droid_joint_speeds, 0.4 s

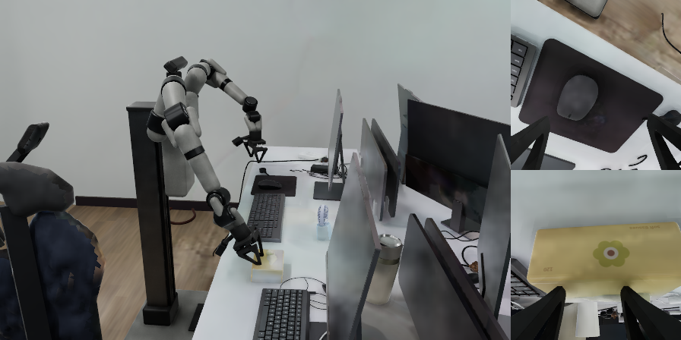R joints -68 64 -113 -66 -76 3 11, 372 -485 56, 55 -2 -84, 5 100 1, 50. L joints -60 90 -77 -128 -34 -25 -58, 279 257 148, 0 1 -100, -50 87 1, 89. Camera 496 -1749 822, -10 93 -34, 99 11 0

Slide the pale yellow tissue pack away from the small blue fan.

[-0.30, 0.17, -0.10, -0.27, -0.01, -0.14, -0.07, 0.32, 0.00, 0.00, 0.00, 0.00, 0.00, 0.00, 0.00, 0.00]
